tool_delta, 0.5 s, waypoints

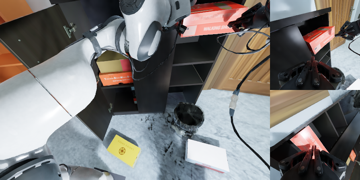R 430 223 576, -20 43 88, -58 67 -46, 6. L 171 201 557, 52 46 72, 69 26 -67, 0. Camera 1218, -9 73 68, 99 12 0

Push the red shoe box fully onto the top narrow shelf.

R457502564503505503494 L504498505498501498499
